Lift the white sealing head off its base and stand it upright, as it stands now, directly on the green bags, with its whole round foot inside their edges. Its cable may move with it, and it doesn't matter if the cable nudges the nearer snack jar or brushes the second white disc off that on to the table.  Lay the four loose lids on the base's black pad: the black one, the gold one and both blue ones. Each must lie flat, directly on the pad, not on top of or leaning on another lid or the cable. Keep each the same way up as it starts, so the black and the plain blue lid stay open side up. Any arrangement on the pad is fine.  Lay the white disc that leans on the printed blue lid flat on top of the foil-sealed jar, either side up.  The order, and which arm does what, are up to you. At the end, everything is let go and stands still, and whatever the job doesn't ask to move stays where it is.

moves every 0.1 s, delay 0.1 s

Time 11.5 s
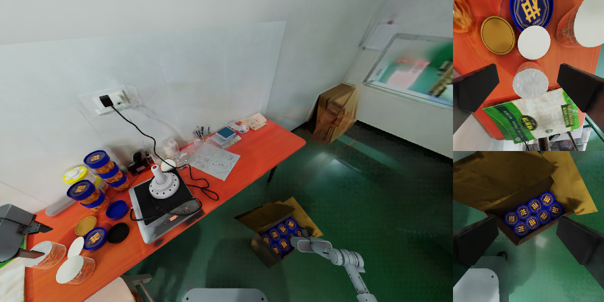C546 R604738309499591542600502497088e608644191 L322668286501600499543499410088e326603200 E500546

B505499494
hold
hold
hold
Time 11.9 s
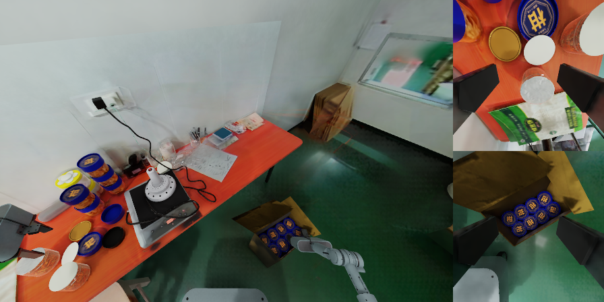C545 R602737307499591542600502497088e607642189 L320666284501600499543499410088e324602199 E501546

hold
hold
E750541
E750541
E708517
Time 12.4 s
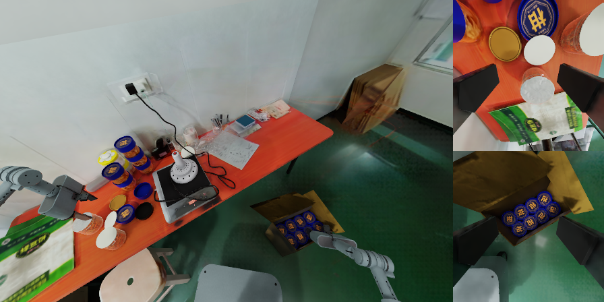C550 R608736292505591542599502484088e597641175 L326665309501600499530499405088e318601223 E514551

E638501
E566501
E516501
hold
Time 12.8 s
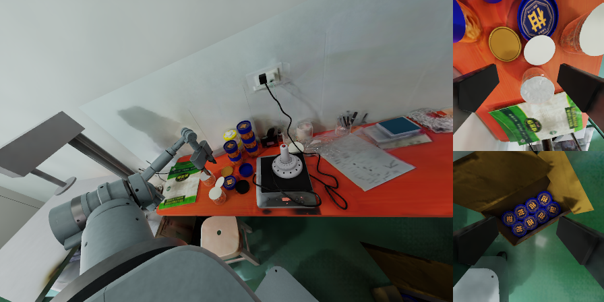C541 R618738212530591529567502426088e536643127 L407667400500600499464499407088e348603337 E550554

hold
L496520494502500499500e496510483
L483554482505500497500e488524452
L476560474505499498500e485524444
L483532481e492511469
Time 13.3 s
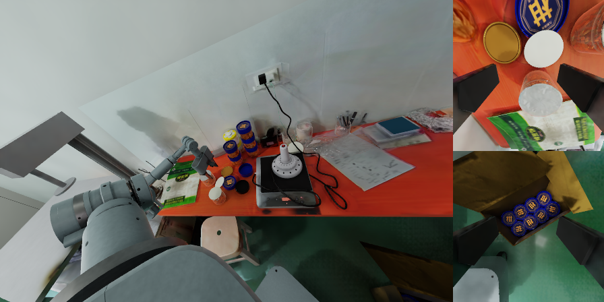C541 R618738211530591529567502426088e536643127 L404679397503600505464506407088e346607329 E550554

L496508493
hold
hold
hold
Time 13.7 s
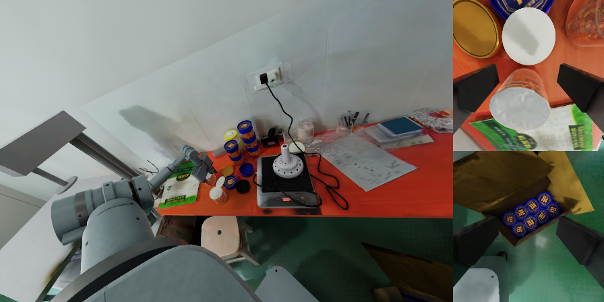C541 R618738211530591529567502426088e536643127 L401685394503600505465506407088e344610322 E550554

hold
L503505500
L505511500
L505511500
L502511500
L500513500
